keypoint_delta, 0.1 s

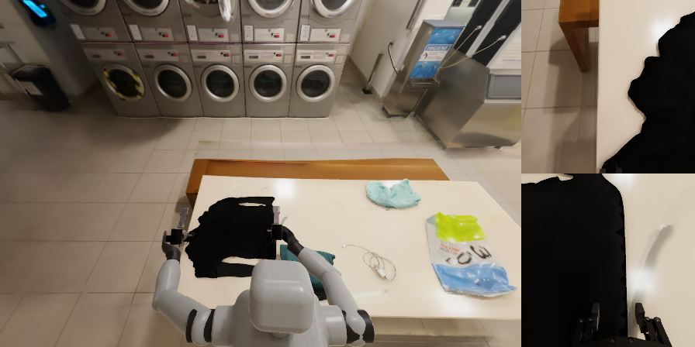R 97 1256 647, 3 87 50, 100 0 -6, 45. L -452 1268 626, -6 86 50, 100 6 2, 12. Camera 1289, 0 74 67, 100 0 0

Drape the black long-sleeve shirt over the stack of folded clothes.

R505505499495500500504501500 L500500500488499500512501500
